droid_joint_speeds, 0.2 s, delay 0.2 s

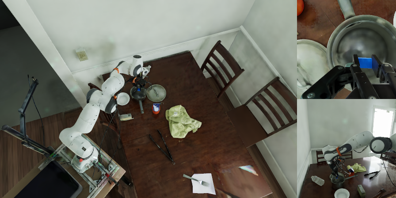R joints 5 55 7 -62 -16 100 -13, 689 64 116, -26 -23 -94, -49 87 -7, 27. Camera 60 -588 1692, 34 29 -89, 64 -76 0

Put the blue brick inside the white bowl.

[0.00, 0.00, -0.01, 0.00, 0.00, 0.00, 0.00, 0.99]
